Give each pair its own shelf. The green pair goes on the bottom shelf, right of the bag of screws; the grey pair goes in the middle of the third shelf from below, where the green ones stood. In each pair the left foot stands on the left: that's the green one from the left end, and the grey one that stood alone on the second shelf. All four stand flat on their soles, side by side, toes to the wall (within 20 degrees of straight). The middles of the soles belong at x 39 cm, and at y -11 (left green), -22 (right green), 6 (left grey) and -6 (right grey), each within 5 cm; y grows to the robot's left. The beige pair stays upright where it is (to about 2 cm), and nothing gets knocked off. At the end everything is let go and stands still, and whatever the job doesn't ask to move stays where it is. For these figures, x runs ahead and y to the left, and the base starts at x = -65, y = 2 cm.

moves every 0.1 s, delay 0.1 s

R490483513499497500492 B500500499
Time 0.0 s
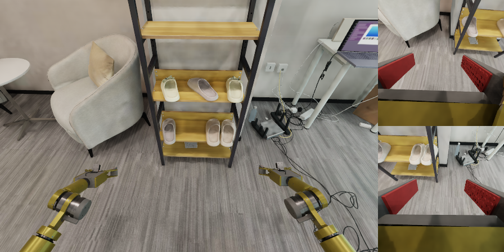C544 R604701379500566575600500500085e611645238 L398704378500567574600499500084e392646236 E500545

R480467527498495500492 L503498501
R477457535499494500488e528490548 L503498501
R477458534499493500493e533485551
R479460532499493498490 L501498500
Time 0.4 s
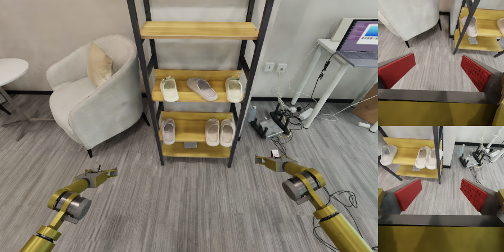C544 R597689389496569572600500506072e617643252 L398704378500567574600499500083e391646236 E500545

R478458533499494499493 L502498500
R477459533499494500490e519473553
R477458533499493500494e523466554
R480459533498493499490
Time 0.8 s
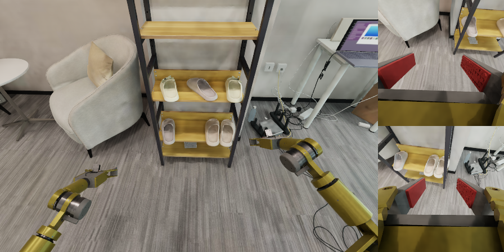C544 R587672402489571570599499515059e624633274 L398704378500567574600499500083e391646236 E500545

R479459533499494499493
R477458533499494500489e506458547
R477459532498494500494e508451546
R479458532499494499490
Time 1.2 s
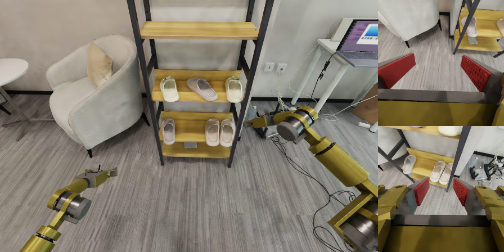C544 R577656416484573566597500525046e625618294 L398704378500567574600499500083e392646236 E500545

R478458533499494500494
R485474519499496500500e497468522
R495490506e505486507
hold
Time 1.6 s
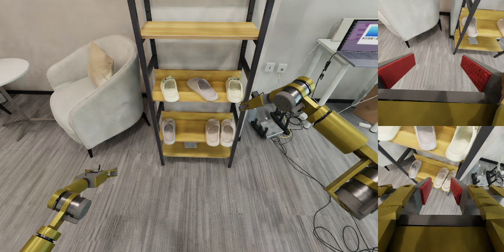C544 R571642426480575564595499531037e623602307 L398704378500567574600499500083e392646237 E500545

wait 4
B505500503
B510500507
B515499510
B518499511
